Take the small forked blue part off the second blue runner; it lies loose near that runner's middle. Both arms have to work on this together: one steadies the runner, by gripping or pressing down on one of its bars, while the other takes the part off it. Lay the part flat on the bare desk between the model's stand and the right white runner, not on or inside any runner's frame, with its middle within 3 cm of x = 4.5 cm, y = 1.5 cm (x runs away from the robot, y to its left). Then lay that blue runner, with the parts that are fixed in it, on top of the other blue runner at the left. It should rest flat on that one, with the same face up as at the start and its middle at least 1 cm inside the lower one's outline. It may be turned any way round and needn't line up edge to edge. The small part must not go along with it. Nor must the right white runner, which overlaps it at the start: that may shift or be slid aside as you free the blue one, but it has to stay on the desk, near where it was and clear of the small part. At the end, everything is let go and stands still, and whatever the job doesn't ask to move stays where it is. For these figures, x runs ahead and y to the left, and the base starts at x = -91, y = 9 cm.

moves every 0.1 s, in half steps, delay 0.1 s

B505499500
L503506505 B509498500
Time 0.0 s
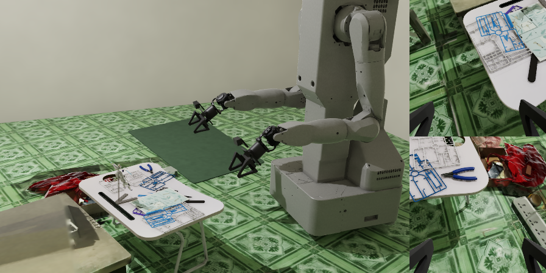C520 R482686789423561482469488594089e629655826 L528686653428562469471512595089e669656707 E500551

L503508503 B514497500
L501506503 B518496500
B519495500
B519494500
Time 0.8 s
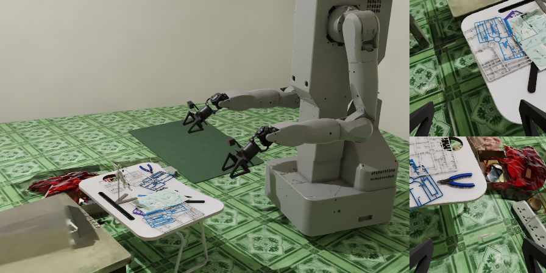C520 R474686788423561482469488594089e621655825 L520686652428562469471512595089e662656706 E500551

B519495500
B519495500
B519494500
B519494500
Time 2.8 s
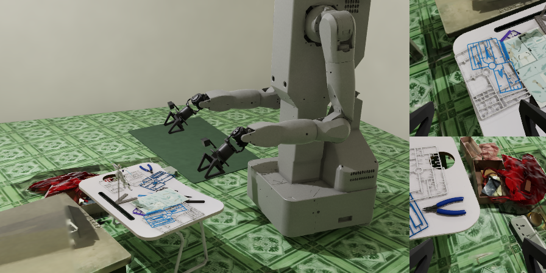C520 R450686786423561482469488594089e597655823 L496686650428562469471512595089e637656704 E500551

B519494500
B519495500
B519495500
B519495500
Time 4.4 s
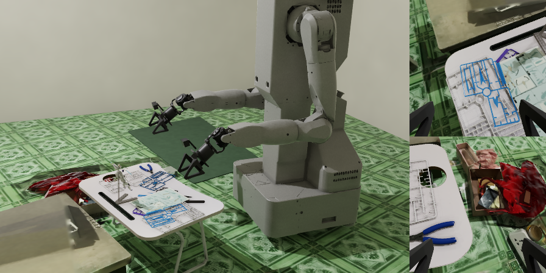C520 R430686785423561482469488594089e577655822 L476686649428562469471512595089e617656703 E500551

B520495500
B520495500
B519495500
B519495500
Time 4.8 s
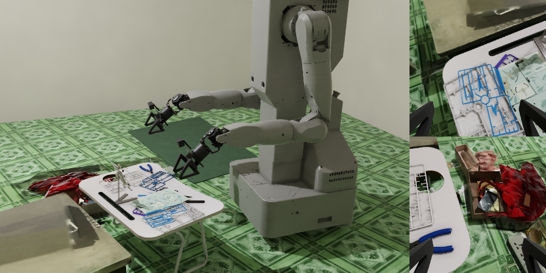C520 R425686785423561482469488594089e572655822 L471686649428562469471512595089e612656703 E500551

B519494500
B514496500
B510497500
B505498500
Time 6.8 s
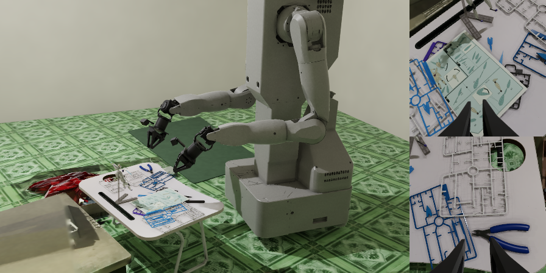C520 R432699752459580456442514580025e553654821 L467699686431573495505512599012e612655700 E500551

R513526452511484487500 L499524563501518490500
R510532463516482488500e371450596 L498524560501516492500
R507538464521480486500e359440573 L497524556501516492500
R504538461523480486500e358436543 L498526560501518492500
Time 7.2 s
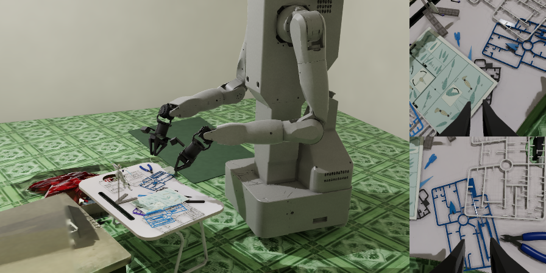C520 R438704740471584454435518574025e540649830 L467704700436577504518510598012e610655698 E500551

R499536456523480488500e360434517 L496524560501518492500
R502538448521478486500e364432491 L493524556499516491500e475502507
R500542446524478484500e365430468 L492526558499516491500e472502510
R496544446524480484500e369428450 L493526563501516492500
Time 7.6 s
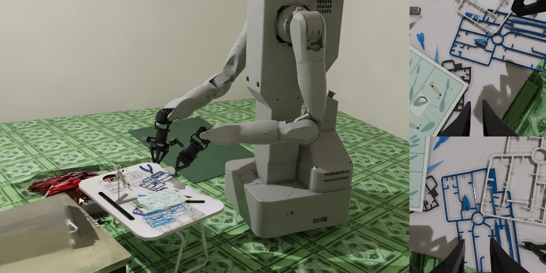C520 R442711731484590460428517567025e522641833 L467710713442580511531509595012e606655698 E500551

R491546449526480485500e376428434 L493526569502518492500
R488550452525480487500e385428420 L489526562501516492500
R486548452525482487500e396432404 L488526557500516494500
R483540461518486491500e419444418 L483524560502516494500
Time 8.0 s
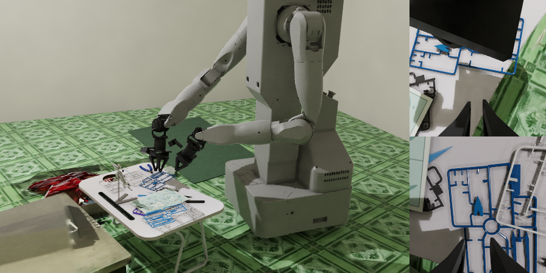C520 R444719725495595469423516562025e508634826 L466716727449584519543506590012e600655699 E500551

R477528474511492497500e442456440 L484526556502514494500
R473516487506498502500e461468463 L484522545500512494500
R477504495 L487516536499510496500
R485500501 L485512527499508496500
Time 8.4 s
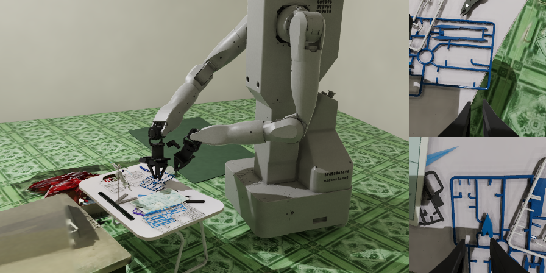C520 R443725720499597475420514559025e498627817 L464721738455586525552502585012e593655700 E500551

R497502503 L487512521501508498500e477500518
Re482482503 L486510517501506498500e481500519
Re479478502 L491508516
R491496503 L493508515501504498500
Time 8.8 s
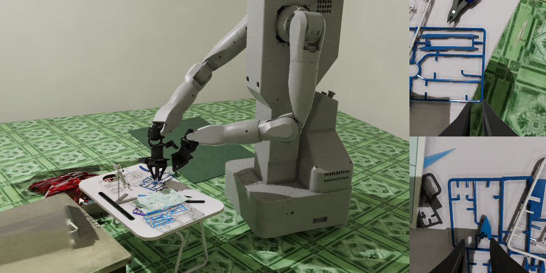C520 R445727720500597475421515559025e497626816 L462724742457586527556502583012e589655703 E500551

R479488500 L493508515
R497500503 L492506512501504498500
R508508502e479478500 L492506512
R510508503e477476501 L493504508501504498500
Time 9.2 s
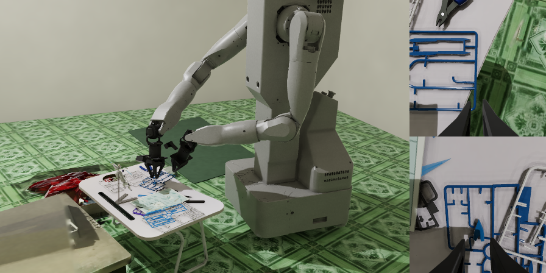C520 R442725720498597474421514559025e495624816 L462725744459587528558501581012e587654703 E500551

R494496500 L495500503
R482488496 L496498501e499500510
L497500497e503502511
R507508504
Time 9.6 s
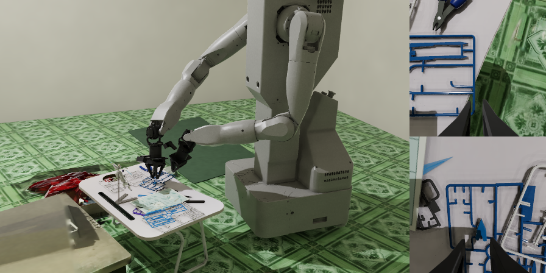C520 R441724720498597474421514559025e493622816 L460725745460587529559501580012e585654704 E500551

R511510506 L505502506
R504504501 L502502501
hold
hold
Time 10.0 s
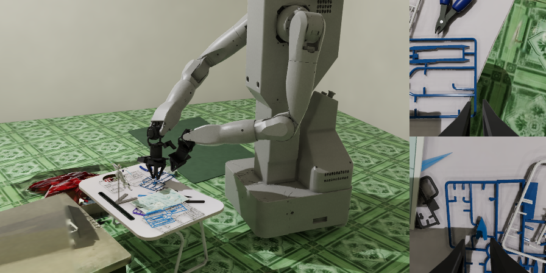C520 R442725720498597475421514559025e493621816 L460725745460587529560501580012e585654705 E500551

hold
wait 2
R493508496 L501510498
R490512493 L499516496
R488510490 L499518496
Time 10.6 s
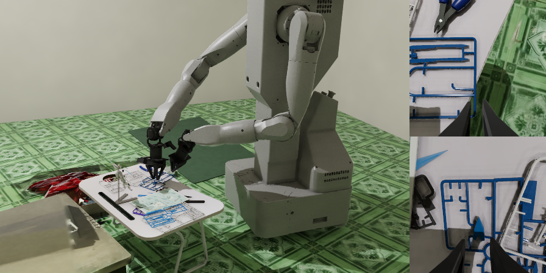C520 R441727721499597475421514560025e492621816 L460726745460587529559500580012e585654705 E500551

R495504488e490488480 L499514497
R499504489e488488486 L496512499
R494500494 L494510500
R493498496 L494510500
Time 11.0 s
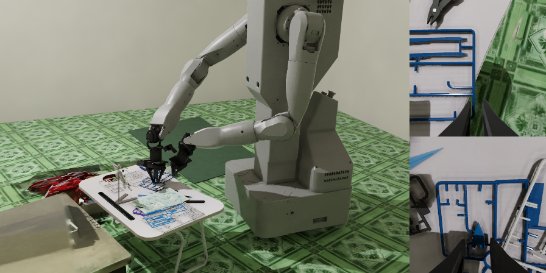C520 R441729721499597475421514560025e491620813 L461730745461587530560500580012e585654706 E500551

R497498495 L496510499
R500498494 L496506499e501500511
R502498494 L497504497e501500511
R501498496
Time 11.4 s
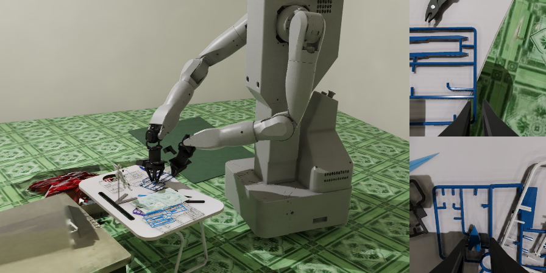C520 R440729720499597475421514560025e491620812 L461731745461587530560500580012e584654707 E500551

R499498496
hold
hold
hold
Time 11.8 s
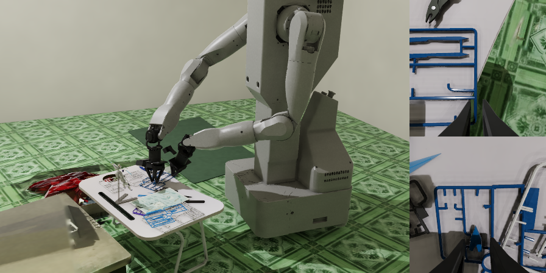C520 R441729720499597475421514560025e491620812 L460731745461587530560500580012e584654707 E500551

hold
hold
L498500499499500502487
L498500499499500502487
hold
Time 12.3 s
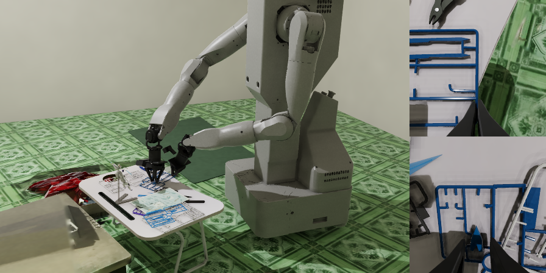C520 R441729720499597475421514559025e491620812 L460731745460587529559501580003e584654708 E500551

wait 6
R500502500
R501506498
R501508496
R501510496501498498500
R503506497501498498495
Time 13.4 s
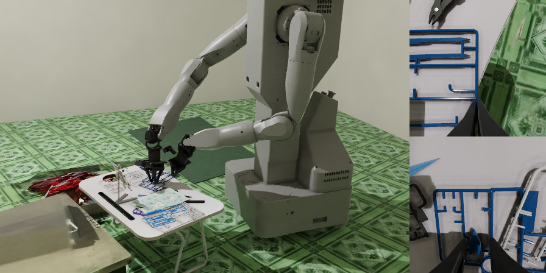C520 R440729719499597475421515559025e491620811 L460731745460587529559501580003e584654708 E500551

R500502500500500500495
R500502500500500500492
R501502503500500500492
R502502501500500500492
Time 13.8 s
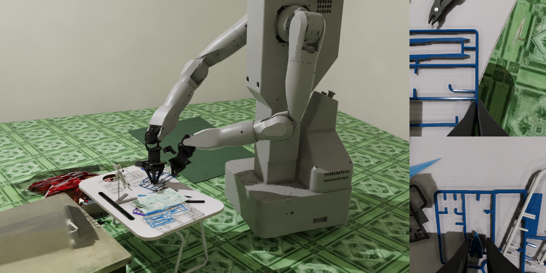C520 R440730719499597475421515559016e491620810 L460731745460587529559501580003e584654708 E500551

R502502501500500500494
R502502501500500500495
R499502502500500500495
R500500500500500500495
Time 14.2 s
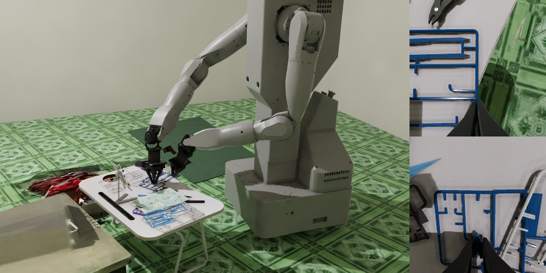C520 R440730719499597475421515559011e491620810 L460731745460587529559501580003e584654708 E500551

R500492500500500500506
R502486501
R499472502
R494460505
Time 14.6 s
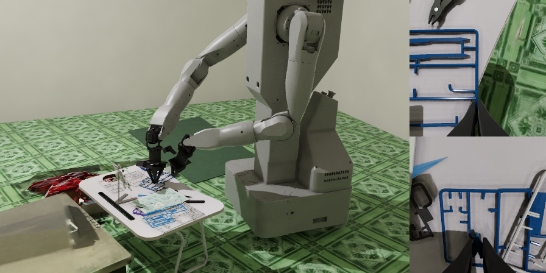C520 R441729719499597475420515558011e491620811 L460731745460587529559501580003e584654708 E500551

R491468503
R491486503
R497500503
hold
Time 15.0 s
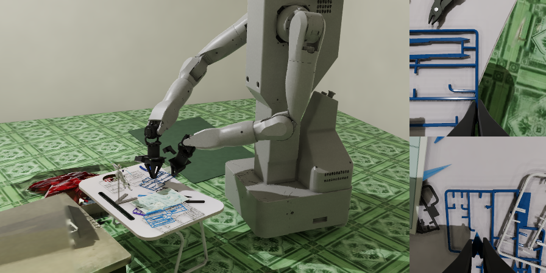C520 R440723719499597474420515559011e490618814 L460731745460587529559501580003e584654708 E500551

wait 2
R477492495499512496500 L500492500501500496498
R454484487498522493500 L501484498504500493498
R435482479496526492500 L499470496508500488498
R434484475494526492500 L497458497514500483498
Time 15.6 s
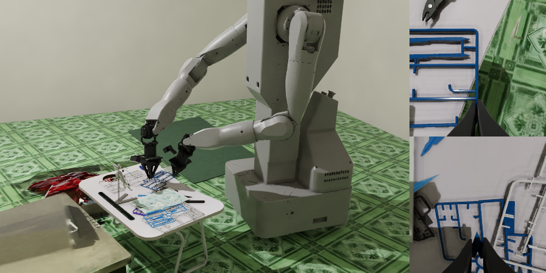C520 R434723719500597474427518566011e490618810 L462731746464588531560496580003e584654707 E500551

R435484473494526492500 L492452491513500485498
R438486472496526492500e495480417 L491454489511500487498
R447490475498522493500e497478417 L502462494510500488498
R451486476497518497500 L509466499509500490498
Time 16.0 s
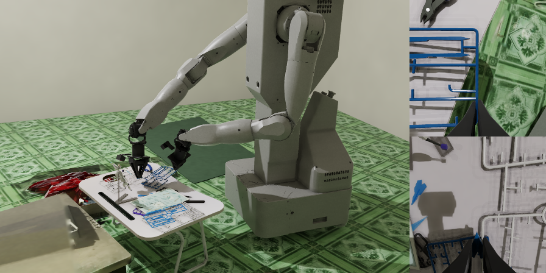C520 R422721716501596471443524578011e490616798 L463723746475588540559481579003e581653704 E500551

R473488481496510499500 L524478510506500495498e523506507
R492494491 L537488516e539510517
L552500527
L557504537
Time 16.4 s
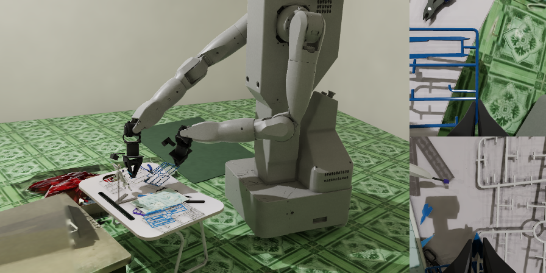C520 R417719712500595469447526581011e490614789 L467719746477588542558478579003e585654703 E500551

R497502503 L541500523
Re495494494 L525496512
L518496508e523504520
R497496497 L517496507e522504524
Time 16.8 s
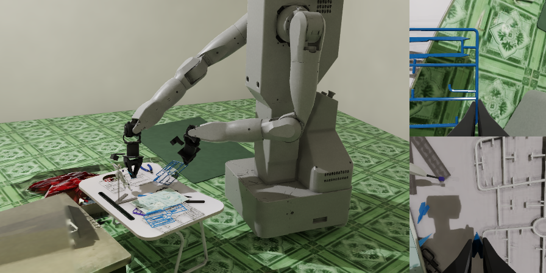C520 R417720713501595470448526581011e490614789 L476719752478587543558476578003e592655706 E500551

R497496495 L518498510
L517498518
L511496512
L508494507
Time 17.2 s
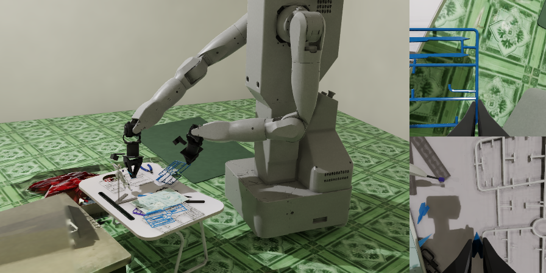C520 R417720713500595470448526581011e490614789 L479719753478588543558477578003e596656709 E500551

L508492507497500501498e517502524
L507494504e516502528
L505496510
L501494511
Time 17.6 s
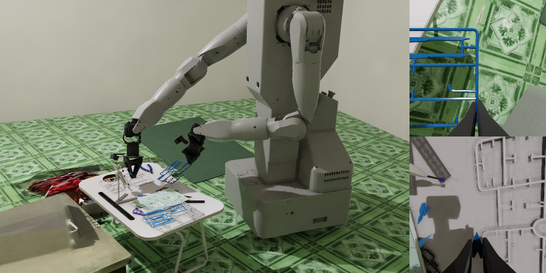C520 R417719713500595469448526581011e490614789 L481719753477588541558478579003e598656712 E500551

L497496501
L496496499
L496498499
hold
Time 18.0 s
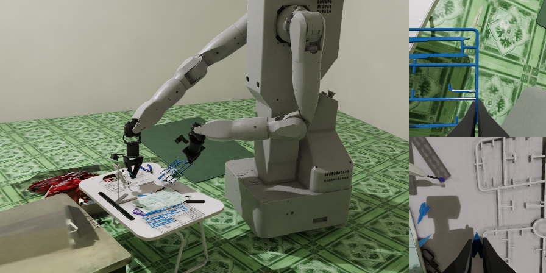C520 R417720713500595469448526581011e490614790 L481719754477588542558478579003e599656712 E500551

hold
R508506488499496510500 L505496470499506504498
R516512476496492520500 L512492443498510506498
R527518469492488525500 L513498418496512505498
R531532481495488523500 L509504406492510504498
R525532493496492518500 L501498431494508505498e508498467
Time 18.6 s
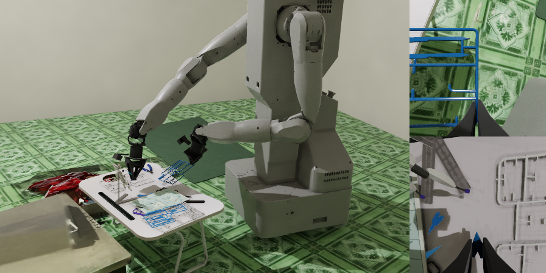C520 R419720706488593465440521577011e490615794 L484718745478588543564479574003e601656704 E500551

R516528495497494516500 L498496434496510507498e508498475
R509528497497494516500 L502496442500512506498
R507522498498496512500 L509502457501510503498
R504520499 L503506432495508503498
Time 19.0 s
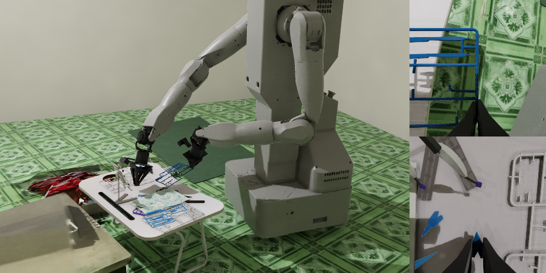C520 R421725704478590462434515574011e492619796 L484717733478587544570483570003e602655696 E500551

R504522501e519518485 L501504425496510505498
R504518499e519518485 L497500436496510505498e499494470
R512520502 L499504430494508505498e501494471
R510518503 L500506435497510503498
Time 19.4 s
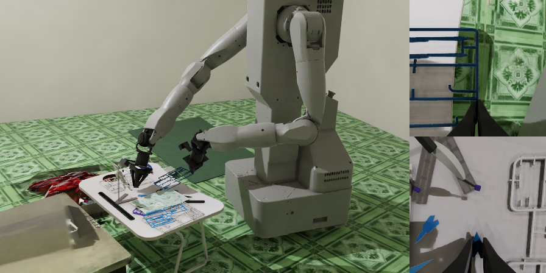C520 R421727704476589461434514573011e494621794 L484717720477588543574487566003e603653688 E500551

R503512503 L505506451499510502498
R501506503 L499508430497510503498
R504504501 L496506425496510505498
R503504503 L498504434497508503498
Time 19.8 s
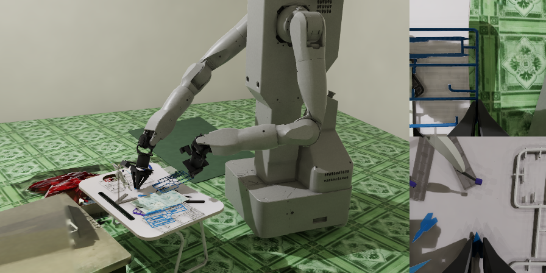C520 R421729704477589462434515574011e495621793 L485718710479587544580489559003e603652681 E500551

R503504503502498501514 L498504432497508503498
R501504504502498501514 L497506430499512504498
R501504503500500500510 L498506441497508503498
L496504432496508505498
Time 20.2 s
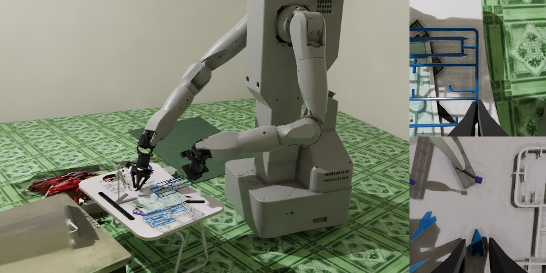C520 R422729704477590462433514573023e495621793 L485719697480587544584493554003e602650674 E500551

L498506428496510505498
L498506439497508503498
R500488500 L496506432
R500478500 L495506429499504502498
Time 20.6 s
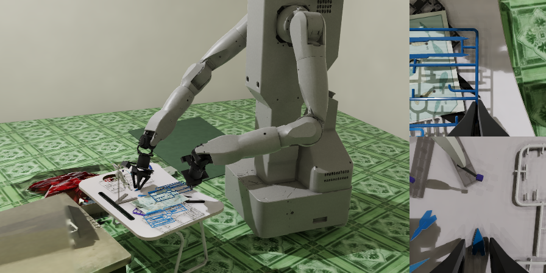C520 R422729704477590462433514573024e495621794 L484720685479588544587496549003e601647668 E500551

R497478501 L496506440
R496464518 L498506434
R498444525 L497508430
R492448525e486494563 L498508439
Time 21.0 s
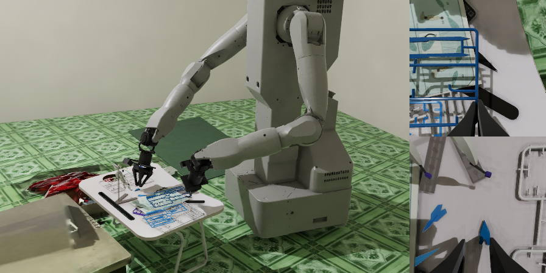C520 R425724704478590462433514573024e493621800 L484721674479587544588497547003e599645664 E500551

R489458543502502501540e491496567 L497506438
R501466549502500501540 L497506444
R517476545499498497540 L494506446
R506486540501500498531 L496504459
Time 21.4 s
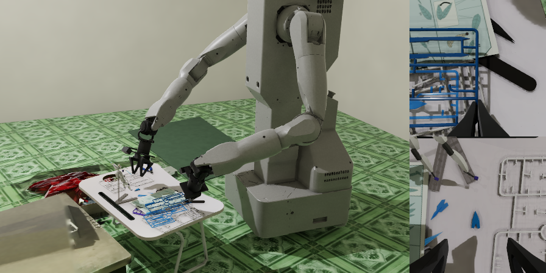C520 R423714710477589461433514573065e490619812 L484723663479587544588497547003e596643661 E500551

R502488534503502499519 L498502468
R500486525500502500507 L497502476
R506486514 L498502479
R503494516 L498502480
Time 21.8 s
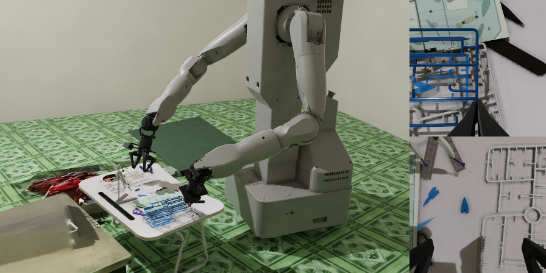C520 R424712717477590462433514573089e490618821 L484724657480588544588497547003e595642659 E500551

R503496518 L498500480
R500494519 L497500482
R501492517 L497500484
R501492517e490486518 L499502483
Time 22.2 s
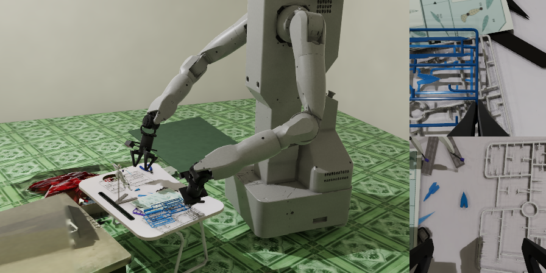C520 R425710719477589462433514573089e490618824 L483724654480588544588497547003e594642658 E500551

R501496511e490486512 L500500487
R496496505 L498500493
R492492499 L497498495
R492492498
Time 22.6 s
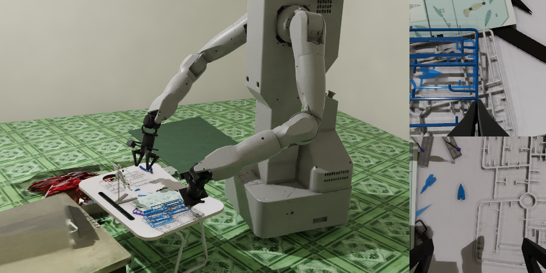C520 R426711722478590462433515573089e489616826 L484724653479588544588497547003e593642658 E500551

R495494496
R497496497
hold
hold
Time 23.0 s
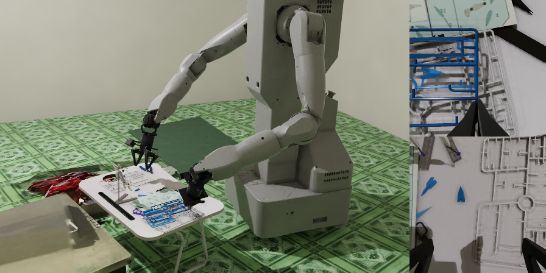C520 R425710721478590462433514573089e489616826 L483724653479588544588497547003e593641658 E500551

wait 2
L503512497
L506524494
L506524495
L502516501
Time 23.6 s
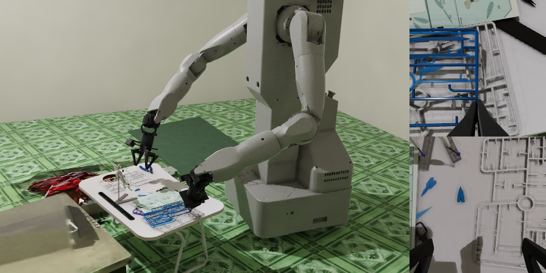C520 R425710721478590462434514573089e489616826 L484727651480588544588497547003e593641658 E500551

L496508507
L496506507
L499504504501500498514
L501504504501500498510
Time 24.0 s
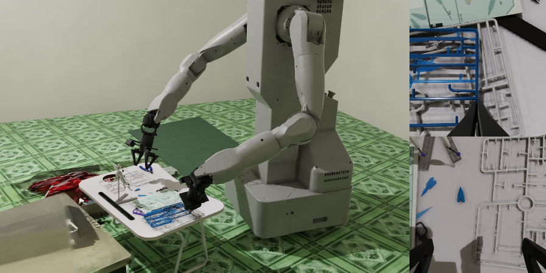C520 R425710721478590462434514573089e489616826 L484728651479587544588497548004e592642658 E500551

L499504504500500500507
L499502504
L501502504
hold
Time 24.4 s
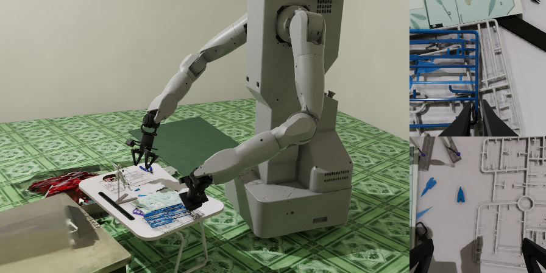C520 R425710721478590462434514573089e489616826 L484728651480587544588496548012e591642658 E500551

L501492503
L502482501
L503460497
L509444492
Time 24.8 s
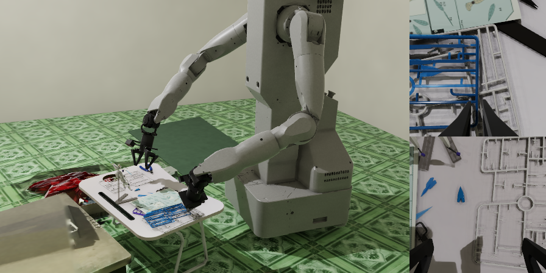C520 R425710721478590462434514573089e489616826 L483726652480587544588496547012e592641658 E500551

L520432483498500499540
L530430478498500499540
L536444480498500499540
L535460482498500499540
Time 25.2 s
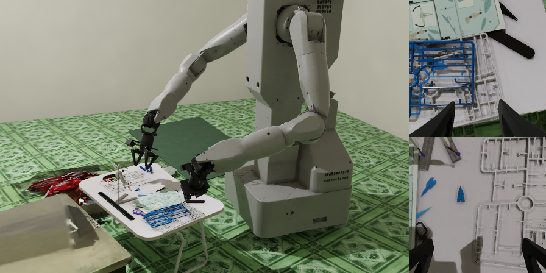C520 R425710721478590462434514573089e489616826 L486712649479587544588497548052e599639653 E500551

L524484491501500498532
L513498498501500498515
L503500503
hold
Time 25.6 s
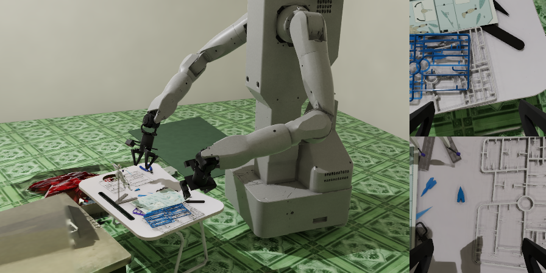C520 R425710721478590462433514573089e489616826 L490708647480588543588497548089e603637650 E500551

hold
hold
hold
hold
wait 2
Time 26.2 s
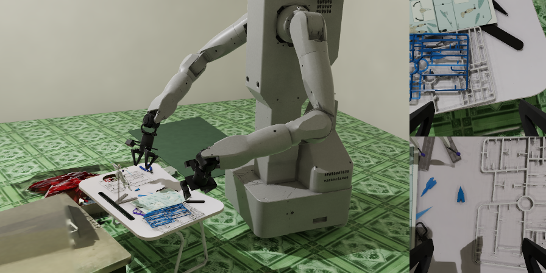C520 R425710721478590462433514573089e489616826 L490708647480588543588497548089e604638650 E500551

hold
hold
hold
hold
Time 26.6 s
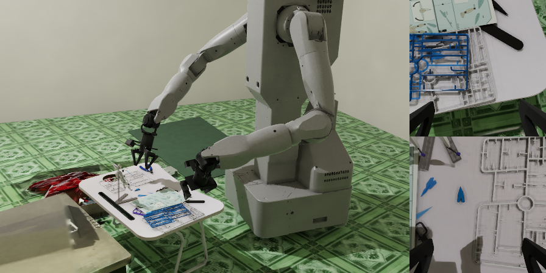C520 R425710721478590462434514573089e489616826 L490708647480588543588497548089e604638650 E500551

hold
hold
hold
hold
